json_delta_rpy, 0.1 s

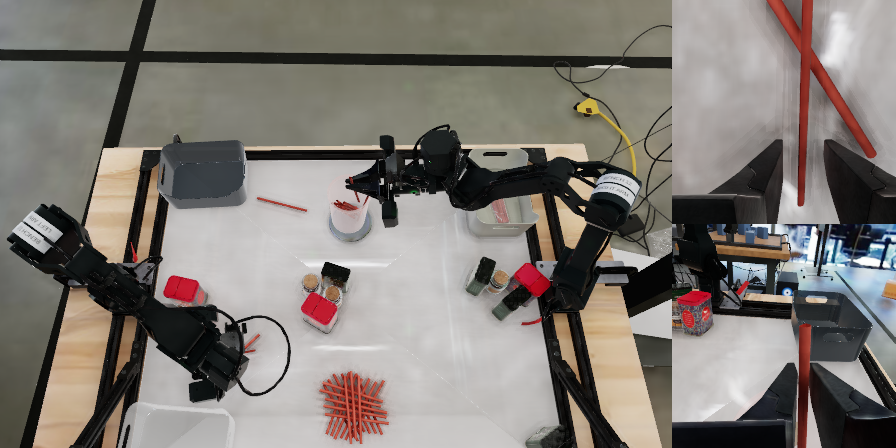R 190 -14 178, 2 98 -19, 100 -1 10, 5. L -124 274 13, 1 2 -100, -98 -18 -1, 20. Camera -305 13 1049, 42 0 -91, 0 -100 -1

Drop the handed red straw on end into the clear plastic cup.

{"right": {"grip": 0.42}, "left": {"grip": 0.00}}
